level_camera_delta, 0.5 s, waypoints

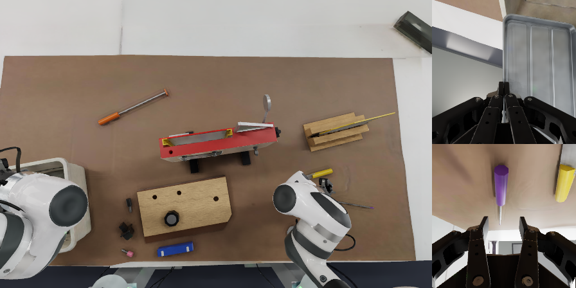R 428 815 -88, 71 69 -9, 13 0 99, 47. L -545 587 -17, -87 48 11, 4 30 -95, 4. Camera 885, 2 99 13, 100 -3 0

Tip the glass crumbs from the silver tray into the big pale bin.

R500500500500500500501 L399519543476503402496
